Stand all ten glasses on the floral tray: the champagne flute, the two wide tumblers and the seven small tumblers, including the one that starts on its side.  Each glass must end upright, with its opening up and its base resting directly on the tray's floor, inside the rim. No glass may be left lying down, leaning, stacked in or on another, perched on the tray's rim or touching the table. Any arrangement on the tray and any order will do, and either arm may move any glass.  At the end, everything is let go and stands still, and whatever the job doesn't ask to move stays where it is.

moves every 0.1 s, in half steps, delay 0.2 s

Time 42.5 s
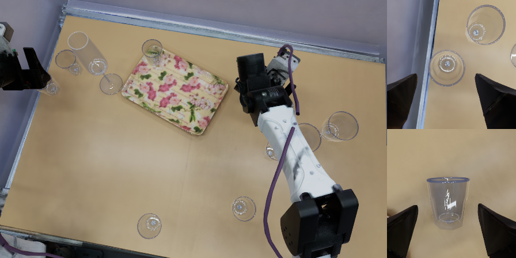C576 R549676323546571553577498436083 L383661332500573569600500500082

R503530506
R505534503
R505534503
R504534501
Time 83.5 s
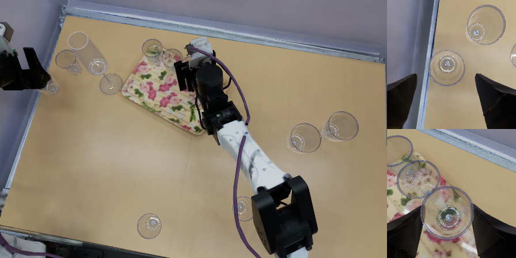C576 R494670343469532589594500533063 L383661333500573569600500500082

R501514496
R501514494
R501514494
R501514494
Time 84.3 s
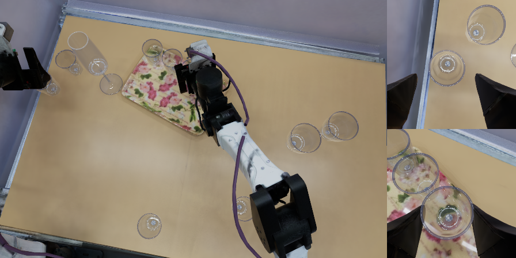C576 R494672342469533589594500533063 L383661333500573569600500500082

hold
R500498500500500500518
R500498500500500500518
R500498500500500500516
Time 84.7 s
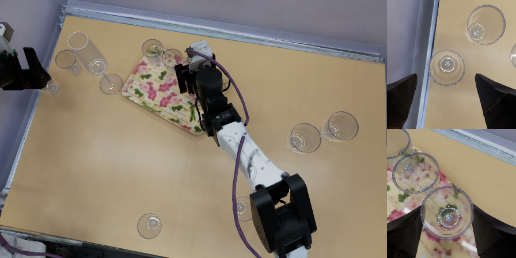C576 R494672342469533589594500533063 L383661333500573569600500500082

hold
hold
hold
hold
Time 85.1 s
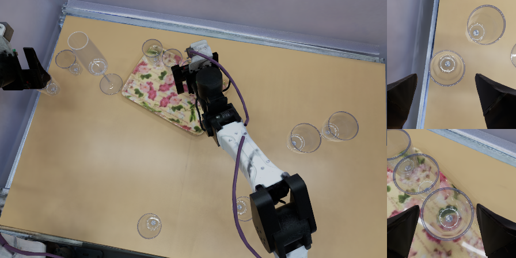C576 R494672343469533589594500533079 L383661333500573569600500500082

R502482498
R503462493
R509434484500502500500
R515406473
R534398455504506501500
R553394446507508503500
R566410437509510502500
R554432464509510504500
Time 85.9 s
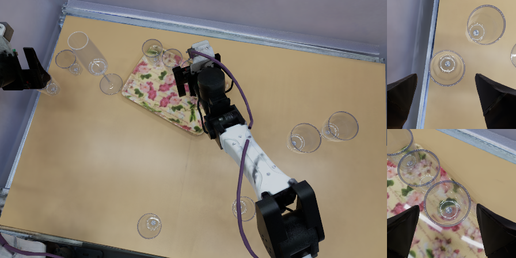C576 R496668337469536588594500533079 L383661333500573569600500500082

R561444468511512504500
R563450466511512504500
R574454448511512504500
R559442467513512504500
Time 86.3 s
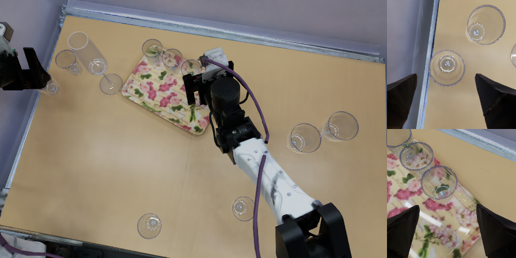C576 R503663329471536589595500531079 L383661333500573569600500500082

R560428471518512507500
R562428470520512507500
R574446450515512503500
R561450466513512504500
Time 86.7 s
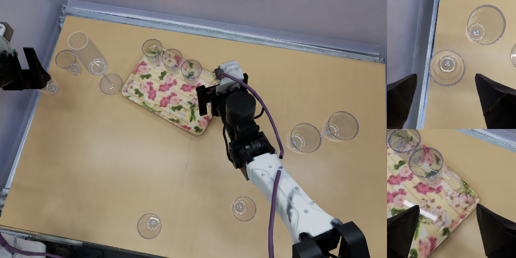C576 R512662321474536590596499528079 L383661333500573569600500500082

R559446469513510504500
R557450465515510503500
R570460447511510504500
R556460461511510504500
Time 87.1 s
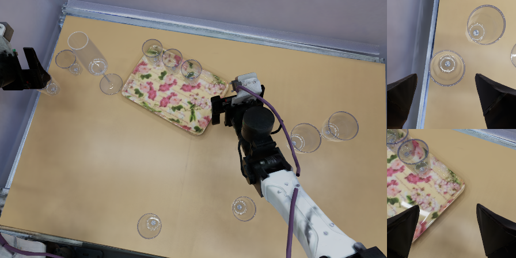C576 R520660315478534591597499524079 L383661333500573569600500500082

R557454465513510504500
R556456461513508504500
R567468445511508502500
R556468459509508502500
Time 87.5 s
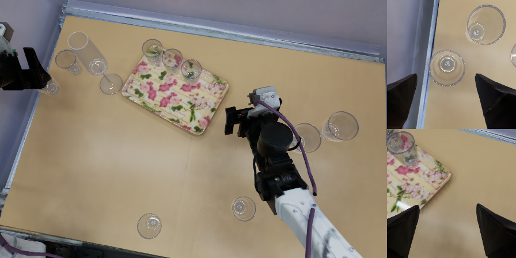C576 R530658307482533593598499519079 L383661333500573569600500500082

R552462464513508502500
R552466460511506502500
R565476443508506501500
R554476460508506501500
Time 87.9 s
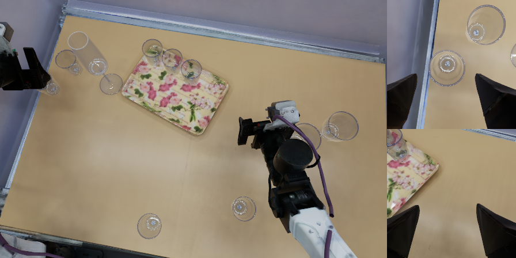C576 R538657299486531594599500515079 L383661333500573569600500500082

R552472462510506500500
R551476458508504501500
R565486441506506499500
R553480456508504499500
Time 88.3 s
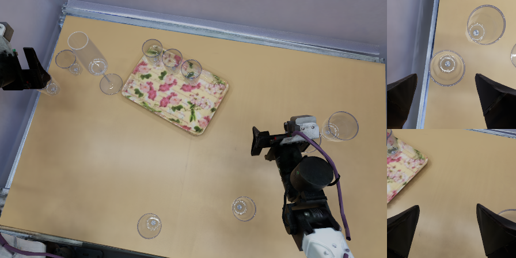C576 R547656292490529595599501511079 L383661333500573569600500500082

R549482456508504497500
R549488455
R563496442502504498500
R549492456
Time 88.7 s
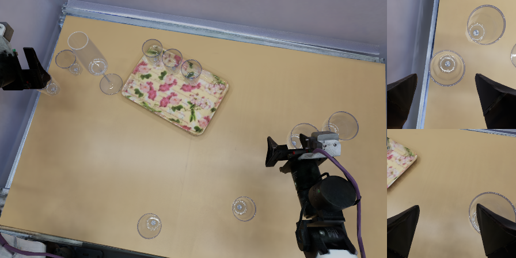C576 R556654284493526596600502507079 L383661333500573569600500500082

R545496455502502498500
R542508454498500498500
R551516446496502499500
R548510451496502499500
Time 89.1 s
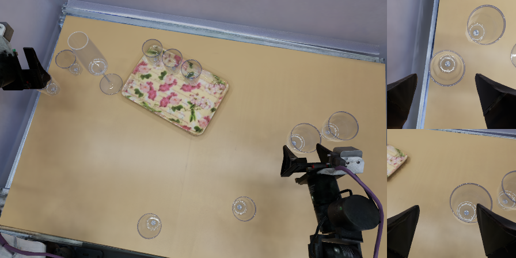C576 R565652278497523597600501503079 L383661333500573569600500500082

R526518475
R511532492496496499500
R503542504494496499500
R505538507
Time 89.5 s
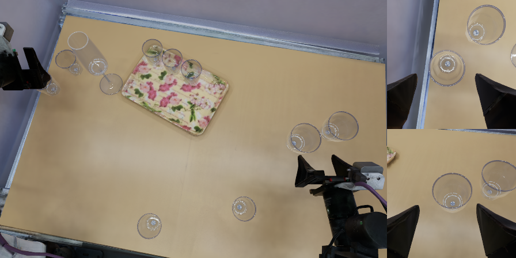C576 R573652272500522598600502499079 L383661333500573569600500500082

R508520511
R510510512505500495500
R510510512505500495500
R512512510
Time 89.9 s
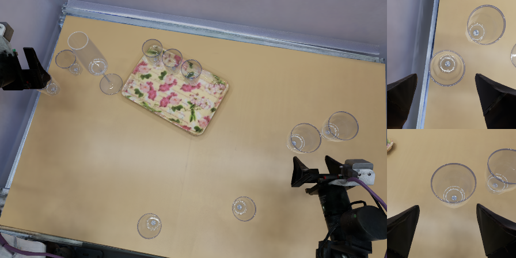C576 R572658273499526597600503501079 L383661333500573569600500500082

R512510508
R509504504
R507500503
R506500501
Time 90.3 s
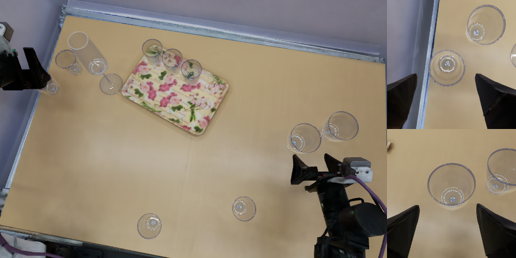C576 R573660274499525597600503501079 L383661333500573569600500500082

R506502501
R506504499
R506506499
R504504499
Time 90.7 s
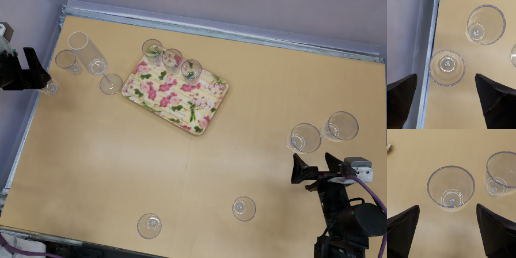C576 R573660274499523597600502501079 L383661333500573569600500500082

R502504500
hold
hold
hold
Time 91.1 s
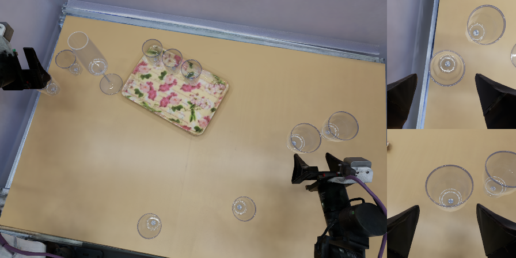C576 R574660274499524597600501501079 L383661333500573569600500500082

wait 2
R501518506
R501538514
R500562524
R498568533
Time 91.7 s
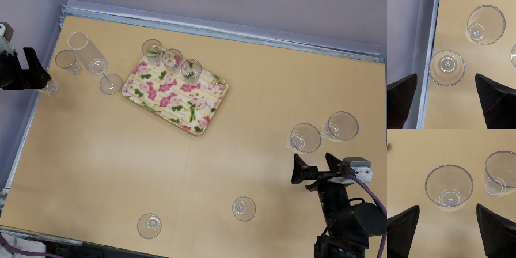C576 R574662275499524597600501501079 L383661333500573569600500500082

R498538531508502497500
R499516541513502496500
R498496545515502495500
R501498549513502496500
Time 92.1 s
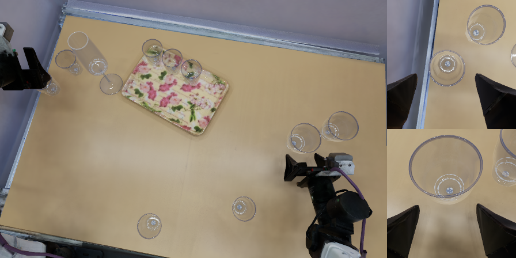C576 R574676276498531595600503501079 L383661333500573569600500500082

R503498550511504496500
R504482546513504496500
R504480542514504497500
R503480540512504498500
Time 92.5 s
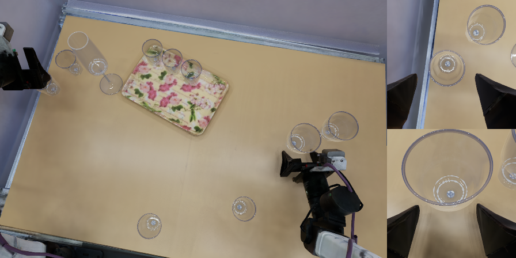C576 R574681280498529596600502502079 L383661333500573569600500500082

R503484540510502498500
R501486538508502499500
R501488536508502499500
R499488537506502499500
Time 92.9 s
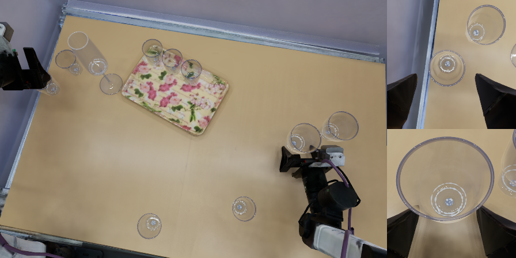C576 R574681284498527596600501502079 L383661333500573569600500500082

R500490533506504499500
R501486526506504499500
R500486520506504501500
R499484518506502501500
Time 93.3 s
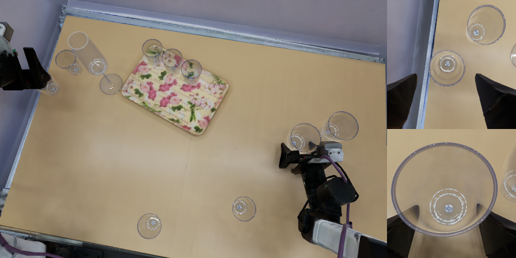C576 R574682286498527596600501502079 L383661333500573569600500500082

R500484520506502501500
R499484518
R499486516
R500492510
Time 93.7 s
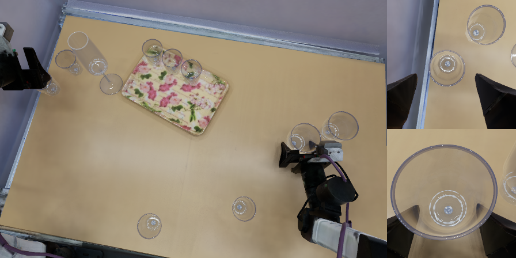C576 R574682287498526597600500502079 L383661333500573569600500500082

R501496504
hold
hold
hold
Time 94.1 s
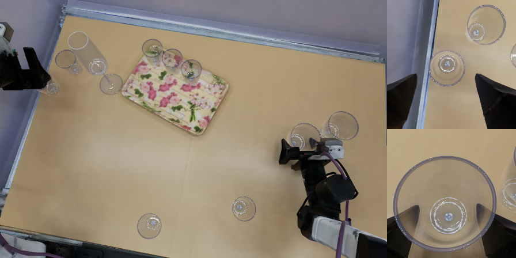C576 R574680289499524597600501501079 L383661333500573569600500500082

R500500500500500500472
R500500500498500500472
R500500500500500500479
R500500500500500500482
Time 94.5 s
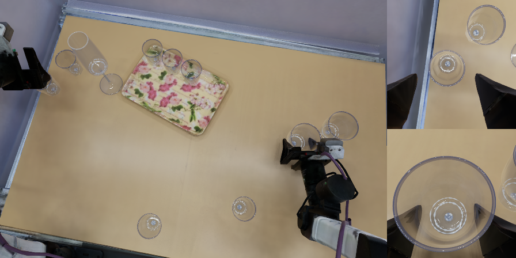C576 R574680289499524597600501501071 L383661333500573569600500500082

R500500500500500500482
R500500500500500500482
R500476500
R500450498
R499412494
R501376492502498498490
R473374507502490498490
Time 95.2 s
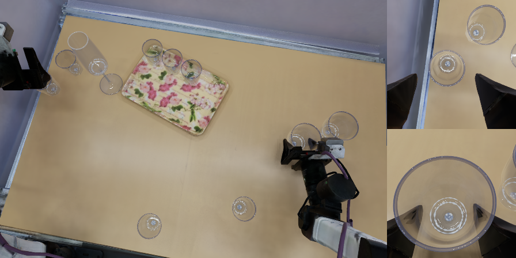C576 R574680289499525597600501500070 L383661333500573569600500500082

R442398517498482500490
R417454525490478502490
R405496525484476503490
R415508526484480501490
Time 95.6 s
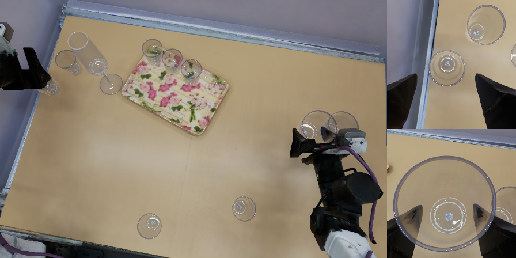C576 R570656292496517598600499505070 L383661333500573569600500500082

R425502534490484500490
R428498540494486499490
R428498542496488499490
R426498542496488501490
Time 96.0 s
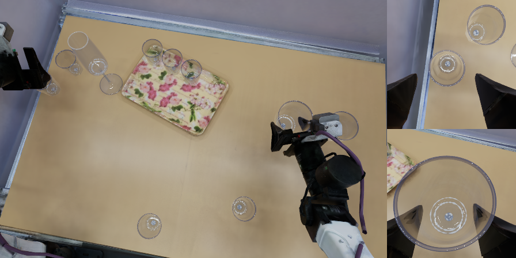C576 R555655297483523596599500517070 L383661333500573569600500500082

R425494544498488500490
R427494544498486500490
R427494544500486500490
R427494544500486500490
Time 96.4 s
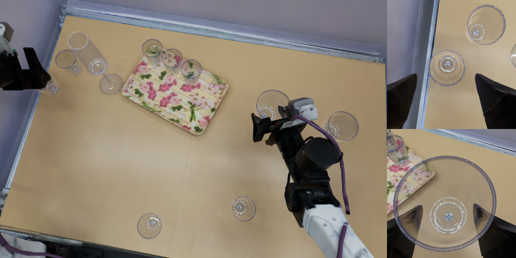C576 R542654304475524594597501525070 L383661333500573569600500500082

R427496544500486500490
R425498544498486500490
R427498546498486498490
R433500543498486498490
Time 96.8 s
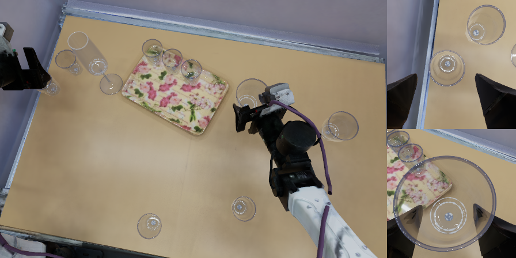C576 R530654311467524591594501534070 L383661333500573569600500500082

R451502531498490498490
R468514524498494498490
R482524522
R486526523500496498490
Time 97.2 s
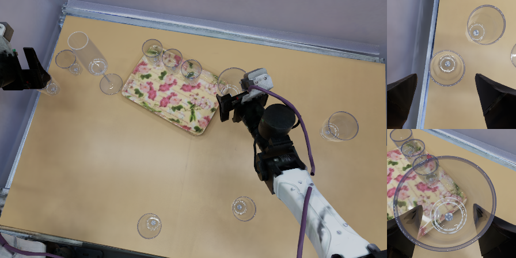C576 R520654317461524589592501540070 L383661333500573569600500500082

R486522523
R487510519
R485498519506496501490
R485492519508496501490
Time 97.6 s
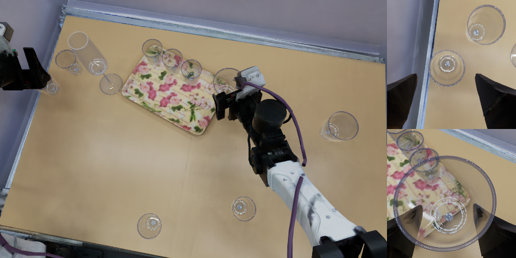C576 R518660320461528588592502540070 L383661333500573569600500500082

R487492519508496501490
R487492519508496501490
R489490516510498500490
R488484514511498502490
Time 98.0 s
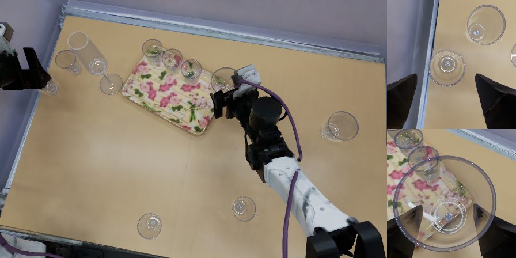C576 R517662321460529587591502541070 L383661333500573569600500500082

R492480512511498502490
R494478509511498502490
R496476511510498500490
R496478509510498500490
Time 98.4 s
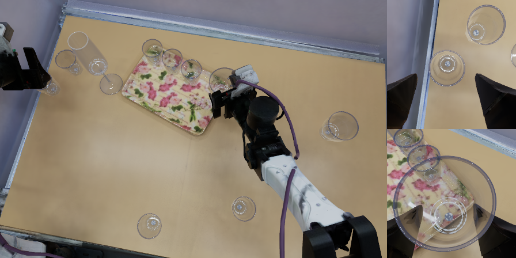C576 R516664322460529587591502541070 L383661333500573569600500500082

R496478509508498501490
R496480509508498501490
R497486507506498501490
R498492502
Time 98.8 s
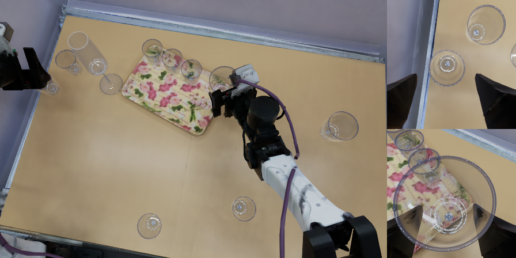C576 R516662323460527588591502541070 L383661333500573569600500500082

hold
R500504498
R500506498
R502506498
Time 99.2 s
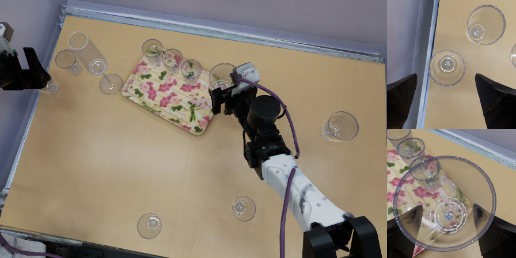C576 R516660324460524588591501541070 L383661333500573569600500500082

R502506498
R502504498
R500504498
R500504498
R500504498
R500504498
R490528514
R483548530
R480552534
R479550532
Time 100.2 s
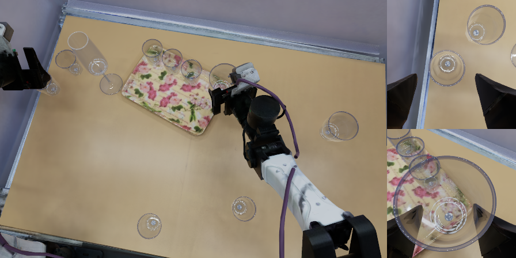C576 R516662324460524588591501541070 L383661333500573569600500500082

R483528528
R485508529509502502490
R487500529511502502490
R490496522509502502490
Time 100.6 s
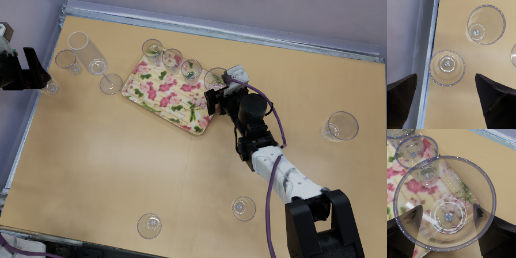C576 R513674328459529587591502542070 L383661333500573569600500500082

R493498518506502501490
R496498513506502501490
R496498513506502501490
R496500513506502501490
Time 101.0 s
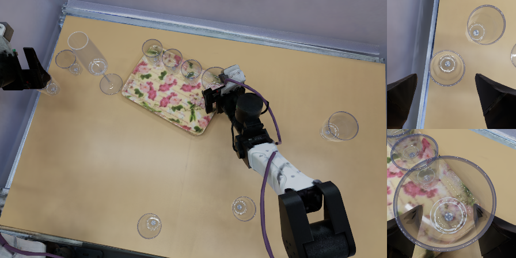C576 R512677330458527587590502543070 L383661333500573569600500500082

R496502513506502501490
R496504511
R498502509
R499498508
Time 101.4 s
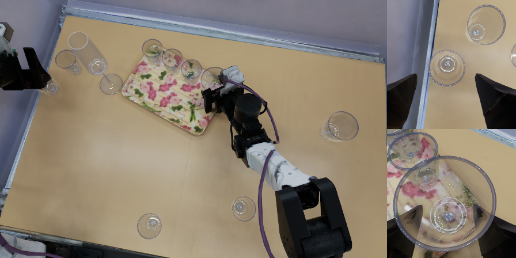C576 R511678331458526587590501543070 L383661333500573569600500500082

R501498506
R501498506
R501498506
R501498504
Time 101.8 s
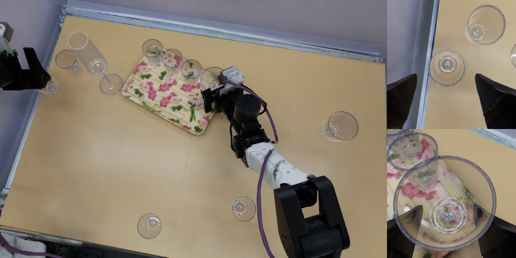C576 R511679331458525587590501543070 L383661333500573569600500500082

R501498504
hold
hold
hold
hold
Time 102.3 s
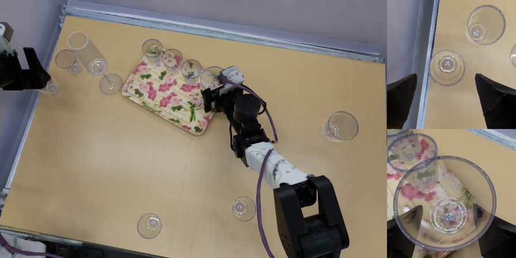C576 R511679331459525588590501543070 L383661333500573569600500500082

hold
R500498500500500500514
R498498500500500500514
R500498500500500500513
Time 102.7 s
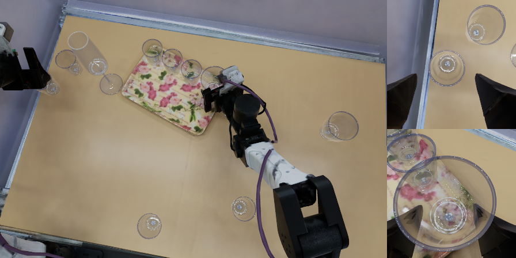C576 R511679332459525588591501542070 L383661333500573569600500500082

hold
R502504498
R502504498
R502506498
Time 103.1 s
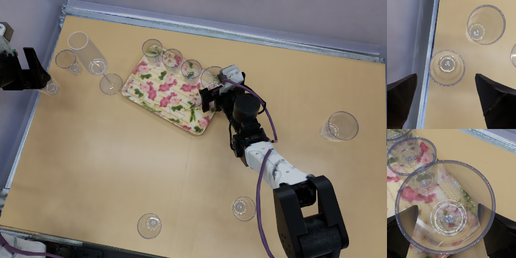C576 R511678332459524588591500542083 L383661333500573569600500500082

R509500480
R517496462
R526474442
R533440435
R526426453
R523412461502502502500
R528416462498504500500
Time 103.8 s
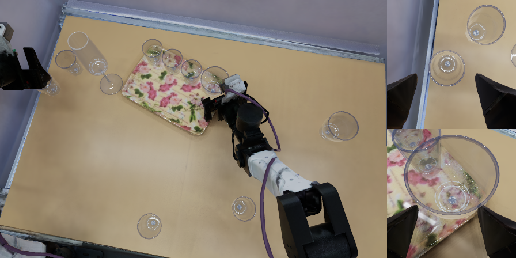C576 R513678324459526587591500542083 L383661333500573569600500500082

R535426449490506500500
R547434436486512499500
R558444428484516499500
R567462421479520498500
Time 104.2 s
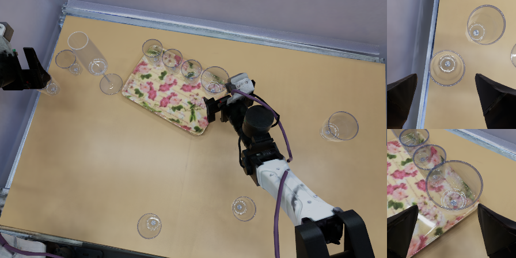C576 R514663320459523588591499542083 L383661333500573569600500500082

R558488439479516498500
R560496436477518498500
R563502432477518498500
R570502416475520498500
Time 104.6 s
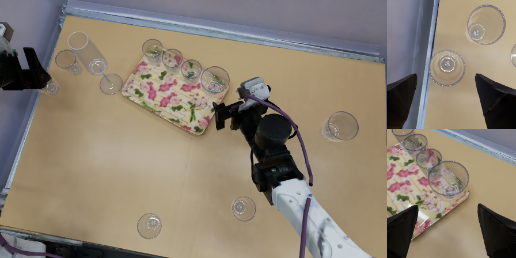C576 R520653312465525590593499537083 L383661333500573569600500500082

R557496433482516501500
R557488435482518501500
R558496428480518500500
R567506412475520498500
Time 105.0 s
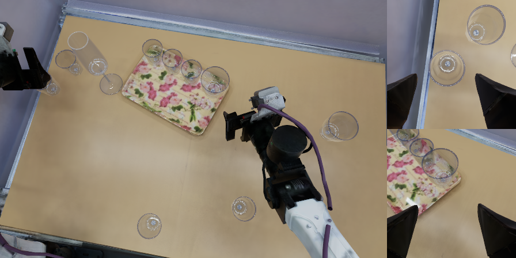C576 R527649303471530591595499531083 L383661333500573569600500500082

R558508428478518500500
R558506428480518500500 L499510504
R560512426478518500500 L498520509
R567518410473520499500 L496528513
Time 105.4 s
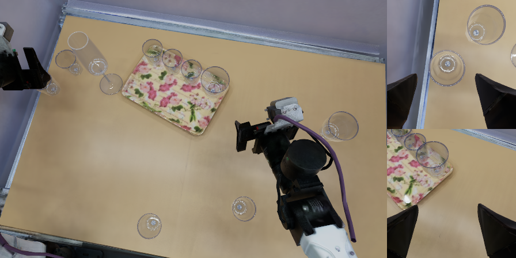C576 R533644295477533591597500525083 L383661333500573569600500500082

R557516424478518500500 L496530513
R555512425478518500500 L498542511
R557520421476518500500 L499550506
R561526414472518501500 L499554506
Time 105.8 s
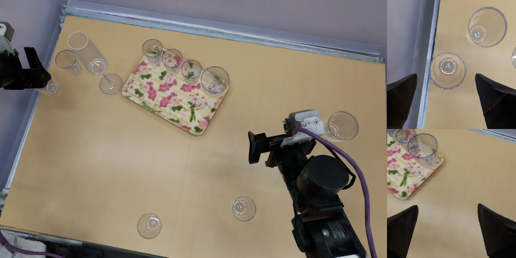C576 R540639286483537592598499518083 L382662334500572569600500500082

R553524423476516500500 L499550504
R544524431478514500500 L499544506
R538532438476512500500 L499536504
R538536442476512500500 L499532504
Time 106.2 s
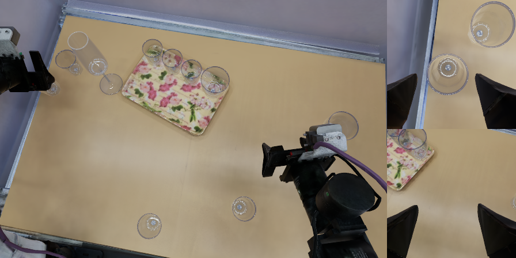C576 R547636278489540591599499512083 L382667334500573569600500500082

R535530447480512502500 L500532502
R530526454482510501500 L500532502
R525524459484510503500 L500532500
R524524463486508503500 L500530500
